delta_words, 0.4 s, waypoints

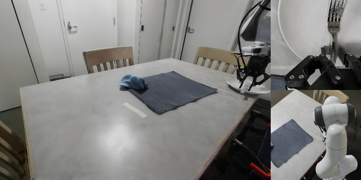R 599 283 620, -9 99 -9, 68 0 -74, 35. Camera 312, 2 47 88, 100 -5 0

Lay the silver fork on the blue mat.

R right 1 near 1 tipright 1 open 1
